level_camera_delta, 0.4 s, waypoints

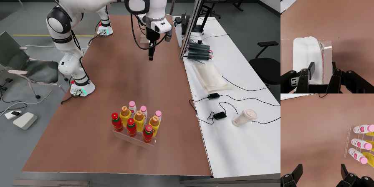R 72 465 631, 4 100 -1, -19 0 -98, 85. L 147 815 1476, 27 81 52, -14 57 -81, 40. Camera 930, 0 80 59, 100 0 0

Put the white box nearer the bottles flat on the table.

L498498500500500500501
